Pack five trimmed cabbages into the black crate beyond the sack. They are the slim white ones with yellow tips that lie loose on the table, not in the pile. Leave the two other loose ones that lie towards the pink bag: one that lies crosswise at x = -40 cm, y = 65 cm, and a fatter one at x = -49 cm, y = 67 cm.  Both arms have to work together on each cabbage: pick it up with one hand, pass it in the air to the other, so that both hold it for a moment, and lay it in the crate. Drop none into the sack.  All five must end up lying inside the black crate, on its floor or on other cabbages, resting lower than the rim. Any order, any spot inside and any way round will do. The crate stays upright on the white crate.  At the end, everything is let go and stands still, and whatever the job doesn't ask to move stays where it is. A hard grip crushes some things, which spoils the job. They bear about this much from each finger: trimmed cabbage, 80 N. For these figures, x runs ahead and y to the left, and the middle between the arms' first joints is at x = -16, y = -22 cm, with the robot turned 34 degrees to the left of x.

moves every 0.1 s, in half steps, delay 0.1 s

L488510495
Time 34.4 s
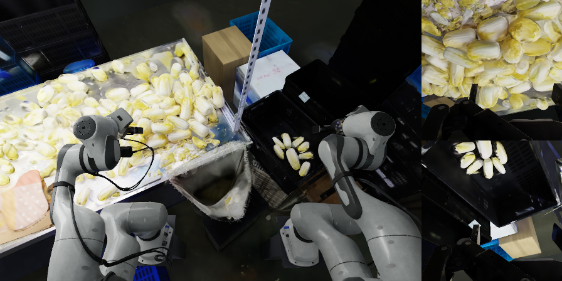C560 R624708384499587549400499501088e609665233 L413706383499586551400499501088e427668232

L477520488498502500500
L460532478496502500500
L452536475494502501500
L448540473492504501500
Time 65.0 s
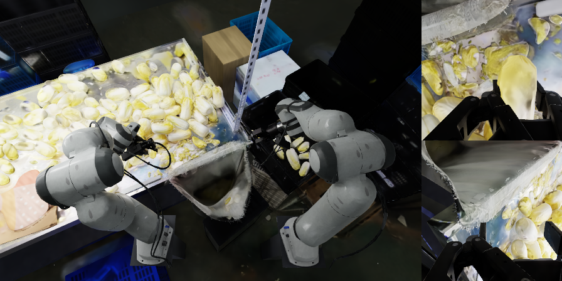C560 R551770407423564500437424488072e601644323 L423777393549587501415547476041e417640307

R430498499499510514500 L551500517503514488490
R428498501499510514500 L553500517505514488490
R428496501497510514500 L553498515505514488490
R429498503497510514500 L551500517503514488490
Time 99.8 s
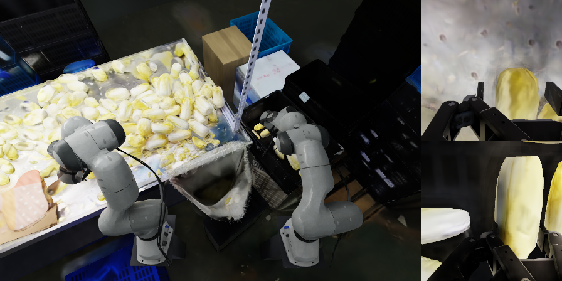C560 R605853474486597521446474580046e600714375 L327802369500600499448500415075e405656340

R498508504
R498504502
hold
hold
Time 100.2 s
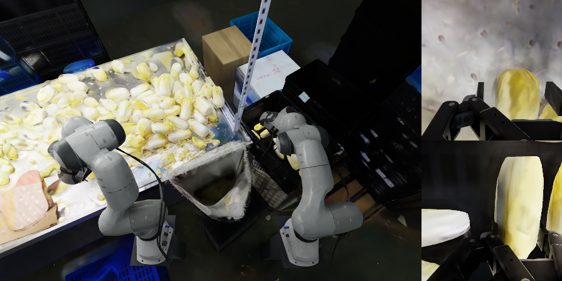C560 R605853474486597521446474580046e601715375 L327803369500600499448500415075e405656340

hold
R500502500500500500526 L500500500500498500460
R500502500500500500526 L500500500500498500460
R500496500500500500526 L500500500500500500460
R500492500500500500520 L500500500500500500460
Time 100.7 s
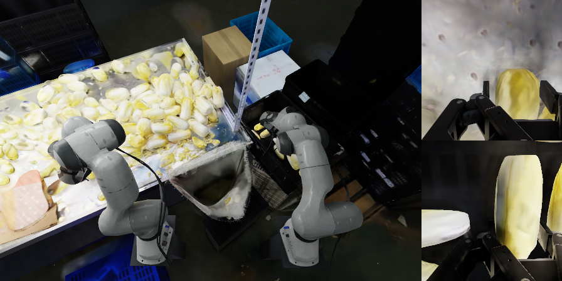C560 R605854474485597522446474580062e601714375 L327803369500600500448500415054e405656340

R500468500500500500510 L500500500500500500460
R500448498 L500500500500500500460
R501430494 L500488500500500500460
R499430490 L500474500500500500460
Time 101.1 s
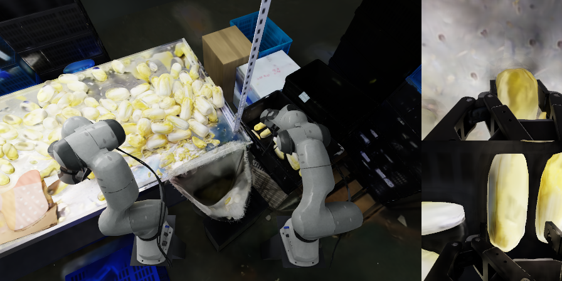C560 R605844475485596522446473580072e600708374 L326802369500600500448500415048e406655339

R495434485 L502450500
R492436481 L504438498
R487438473 L510434499
R483438466 L514438499
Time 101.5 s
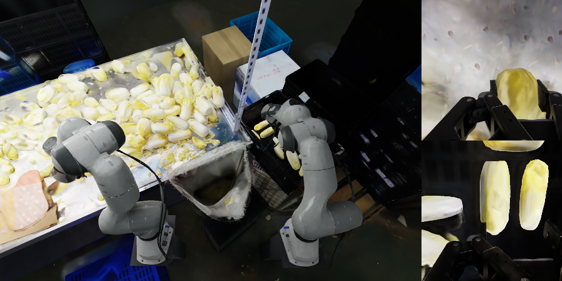C560 R603830472485596522446473580072e598695370 L327791369500600500448500415048e409651332

R478444460 L526442502500502498490
R476448458 L534446503500506496490
R474454453 L546454506503508494490
R472454453500500500500 L549462509503508494490
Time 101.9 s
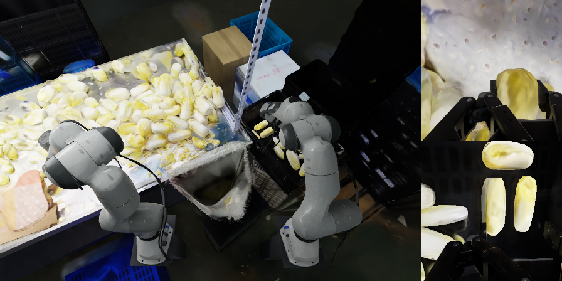C560 R598819465485596522446474580072e596682364 L333780371503600501445502417048e412645320

R471456451502496504500 L557478512503510492490
R471456451503494506500 L559486512503512492490
R473456451505494509500 L561494514503512492490
R473456451507494509500 L561496514503512492490
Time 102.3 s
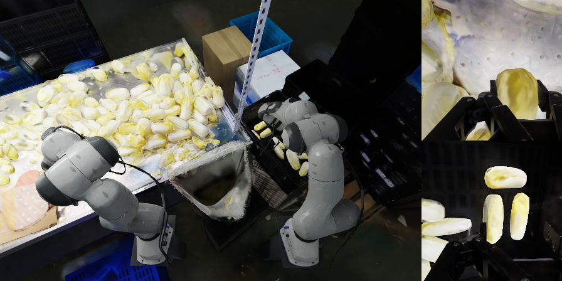C560 R591810455481595523444470577072e596671357 L345776374508600503438507422048e412641309

R471456451507492511500 L563498514503512490490
R471456451507492511500 L561500516505512490490
R470456453507492511500 L563500516505512490490
R470456453507490511500 L563500514505514490490
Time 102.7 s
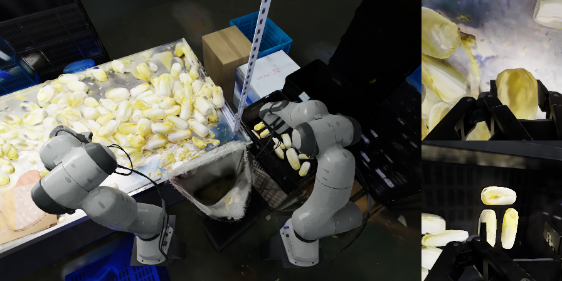C560 R585801446472592527443461572072e600661349 L358777377515599504432514428048e412641304

R469458451507490511500 L563498516505514490490
R470456453507490511500 L561498516505514488490
R469456451507490513500 L561500516505516488490
R468454453507490513500 L563500516505516488490
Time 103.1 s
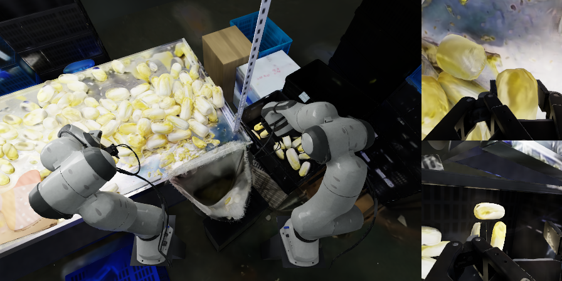C560 R578792437463588529441453566072e603653340 L371777380523597505425521437048e413640301

R470454453509490513500 L563500516505514488490
R468456453509490513500 L563498514505514488490
R467458451509490515500 L561498516505516488490
R469456451509488515500 L563498516505516488490
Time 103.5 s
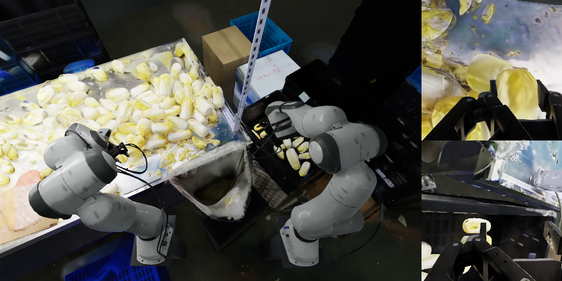C560 R571782428453582532441443558072e605647330 L384777384531595505420529447048e413640301

R469458451509488513500 L563500516505516488490
R469460451509490513500 L561500516505516488490
R465468446509490513500 L561500516505516486490
R463472444509488515500 L561500516505516488490
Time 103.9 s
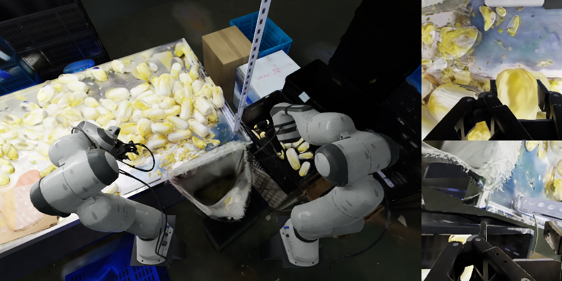C560 R564774418442575533442434549072e605643319 L397776387540592505418538458048e414640303

R454482451509488515500 L561502518505516488490
R446488459509490513500 L561500518505516488490
R436494472509490513500 L559502516503516488490
R431492481509488513500 L559500518503516488490
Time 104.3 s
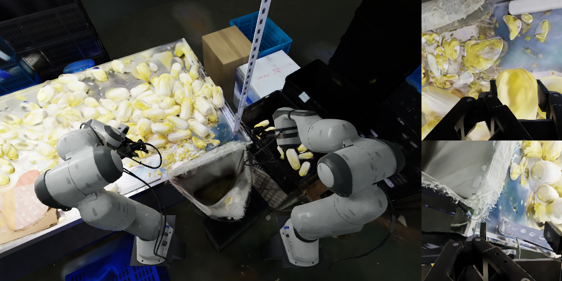C560 R552771409433567532445426539072e604641314 L410777390547588502416546470048e416640307

R432490494509490513500 L561500518505516488490
R434494498507490513500 L561500518505516488490
R430494499507490513500 L561500516505514488490
R432492501509490513500 L561500518505514488490
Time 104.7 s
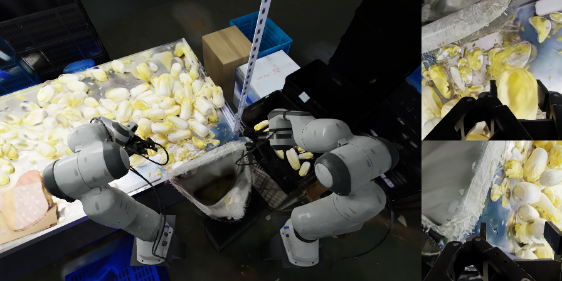C560 R538769408424558530450419530072e602642317 L423777393555584499418553481048e420641312

R432494501509490513500 L559500518505514490490
R432494501507490513500 L561500518503516490490
R433494504507490513500 L561500518503514488490
R431494505507490511500 L561502518503514488490
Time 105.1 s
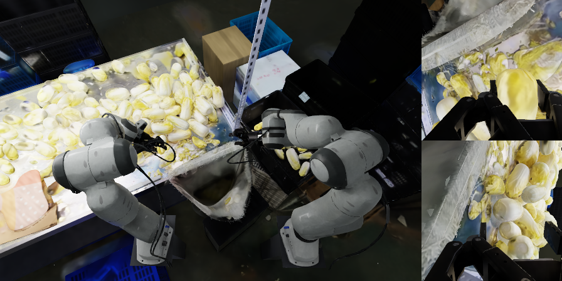C560 R524768409417549527456413522072e600645323 L436777397560580495420560492048e424642317

R431494503507492511500 L559500518505514490490
R431492503507492511500 L561498518505514490490
R432492501507492511500 L561500518505512490490
R431494503507492511500 L559502516503512490490
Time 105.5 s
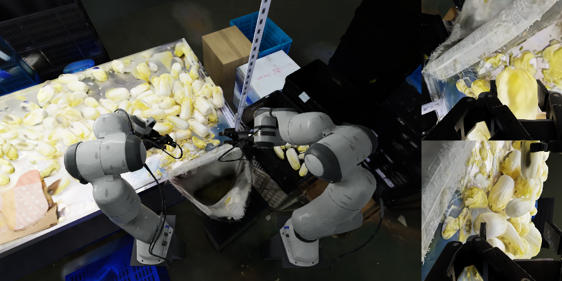C560 R509766409412541524461409514072e597648329 L449777400565576491424565502048e429644322

R431496505505492509500 L561500516503512492490
R431500505505492509500 L561496516503510492490
R431502507505494509500e490526541 L561494512503510492490
R431508507503496508500e488530543 L562492506503510492490
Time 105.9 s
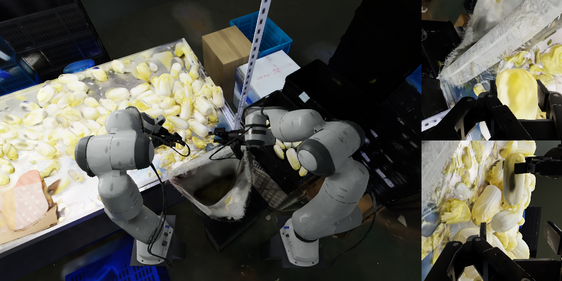C560 R494765410408534520467406508072e593652336 L462776402568572487428569509048e434645326

R441514512 L556490501503508494490
R451512511 L546488498503506494490
R459510506 L534490497502504496490
R478506504 L518492500
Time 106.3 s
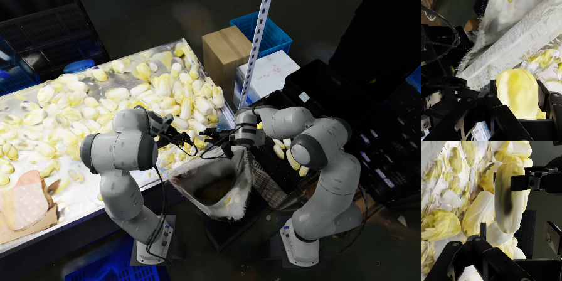C560 R483768412408532520468405507072e591657342 L472775402570570485432572514048e436646326

R485508507 L516492498
R483508504 L516492498
R478506504 L520490496
R482506502 L517492496
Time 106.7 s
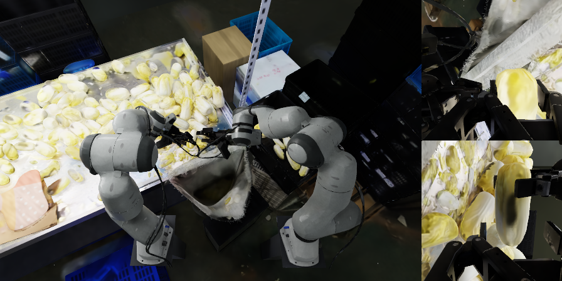C560 R480769413408532520468405507072e589659344 L475773402570570485432572514048e436645325

R486504503 L512494497
R488506503 L512494497
R486506503 L514494497
R486506503 L514492497
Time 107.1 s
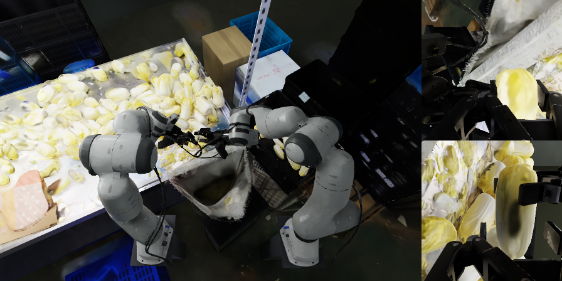C560 R477770413408532520468405508072e587661345 L478773401570570485432572514048e436645324

R492502503 L508494499
hold
hold
hold
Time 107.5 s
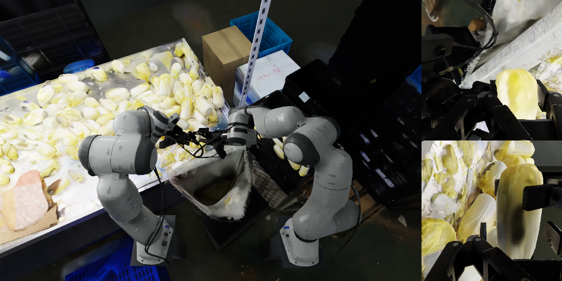C560 R476771414408532520468405507072e587662346 L479772401570570485432572514048e436644324

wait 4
R500500498500500500460
R500500498500500500460
R500500500500500500460
R498500500500500500460
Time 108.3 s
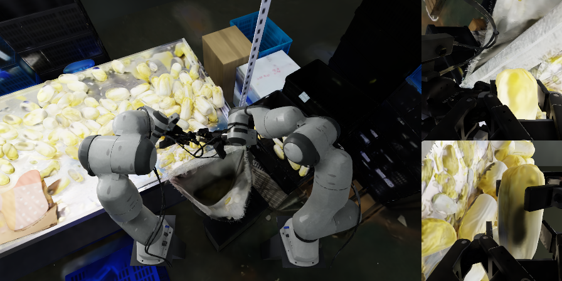C560 R476771413408533520468405507049e587662346 L479772401570570485432572514048e436644323

R498500500500500500460
R498502500500500498460
R498502500500500498460
R498502500500500500460
